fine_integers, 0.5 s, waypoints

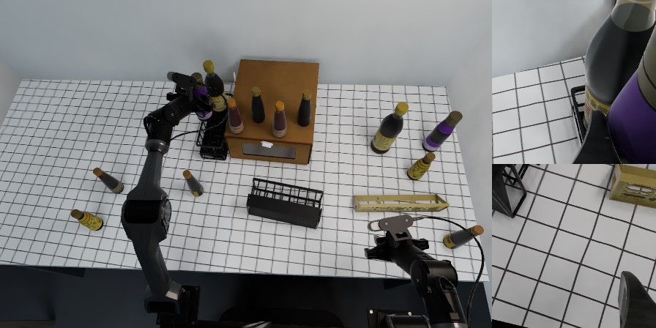R 205 -252 178, 49 14 -86, 26 -97 -1, 24. L 600 292 237, 80 -18 -57, -25 -97 -4, 46. Camera -6 2 1029, 42 13 -90, 11 -99 -10
20494,-25156,17817,-29262,-3847,-8091,2396,59987,29160,23722,26961,-3673,14119,4562

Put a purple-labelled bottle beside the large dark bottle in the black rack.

20497,-25173,17822,-29265,-3851,-8091,2402,60868,26974,23510,25813,-4147,14458,92
